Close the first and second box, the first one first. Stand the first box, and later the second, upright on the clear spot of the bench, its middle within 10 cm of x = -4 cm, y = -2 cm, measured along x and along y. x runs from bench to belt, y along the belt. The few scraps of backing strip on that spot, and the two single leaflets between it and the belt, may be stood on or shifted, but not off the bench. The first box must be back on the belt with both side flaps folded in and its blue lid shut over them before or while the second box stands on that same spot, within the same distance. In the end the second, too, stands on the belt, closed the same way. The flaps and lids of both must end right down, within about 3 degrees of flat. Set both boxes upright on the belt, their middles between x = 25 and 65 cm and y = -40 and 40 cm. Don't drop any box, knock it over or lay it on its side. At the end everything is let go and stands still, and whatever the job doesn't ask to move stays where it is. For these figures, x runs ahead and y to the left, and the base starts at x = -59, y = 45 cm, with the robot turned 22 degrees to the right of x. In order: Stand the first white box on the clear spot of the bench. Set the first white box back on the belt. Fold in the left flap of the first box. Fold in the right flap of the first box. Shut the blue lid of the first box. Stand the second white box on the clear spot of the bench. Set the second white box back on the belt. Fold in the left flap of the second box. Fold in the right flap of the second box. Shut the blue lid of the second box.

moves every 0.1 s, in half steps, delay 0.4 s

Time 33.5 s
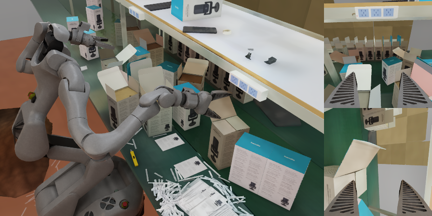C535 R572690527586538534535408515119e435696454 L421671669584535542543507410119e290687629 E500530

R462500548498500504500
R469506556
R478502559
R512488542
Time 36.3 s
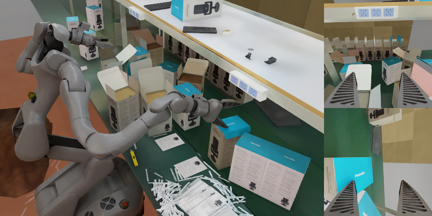C535 R584697516584544533541410516119e440696457 L421671669584535542543507410119e290687629 E500530

R481442501
R488466501
R496486503
R501496503
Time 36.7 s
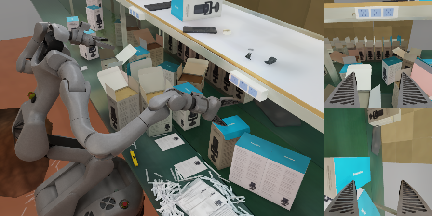C535 R581689515584544533541410516119e440695457 L421671669584535542543507410119e290687629 E500530

R502496501
hold
hold
hold
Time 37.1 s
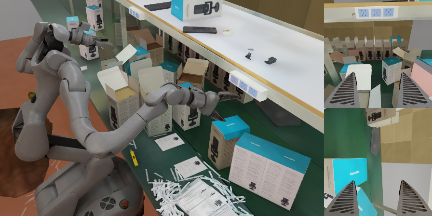C535 R580685516583544533541410516119e441694456 L421671669584535542543507410119e290687629 E500530

hold
hold
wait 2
R492498523507496499500
R484494548513492500500
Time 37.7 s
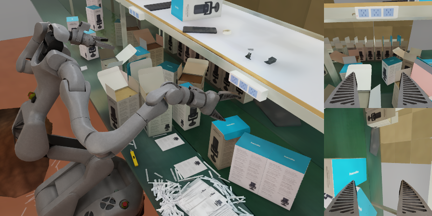C535 R580685516584544533540410516119e441694456 L421671669584535542543507410119e290687629 E500530

R477494565515490501500
R477490569517490502500
R477490569519490503494
R477488569519490503494
R477490569517490502495
R477488569517488502500
